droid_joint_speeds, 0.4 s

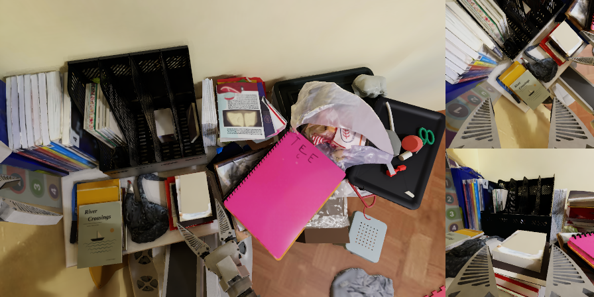R joints -60 -66 -96 -115 14 37 -54, 336 -58 68, 86 48 -15, 49 -87 1, 119. L joints -99 -16 -167 -125 -134 17 -49, 365 264 303, 2 -7 -100, -62 -79 4, 119. Camera 298 -104 832, 30 -5 -95, -4 -100 3

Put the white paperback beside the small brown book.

[-0.07, 0.07, 0.18, 0.06, 0.08, -0.05, 0.12, 0.00, 0.00, 0.00, 0.00, 0.00, 0.00, 0.00, 0.00, 0.01]
